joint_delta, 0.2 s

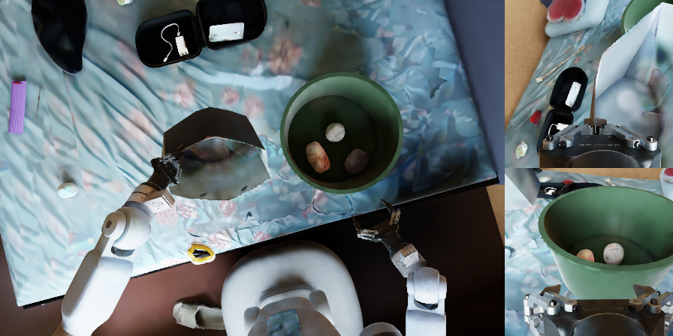R joints -114 76 72 136 19 -33 -38, 290 -335 204, 76 21 -61, 26 -97 0, 103. L joints -48 -28 74 -104 -45 31 28, 604 145 400, 59 -44 -67, -80 -26 -54, 4. Camera 445 -63 1488, 5 3 -100, -27 -96 -5

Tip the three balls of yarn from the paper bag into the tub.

L500539529560514457599496
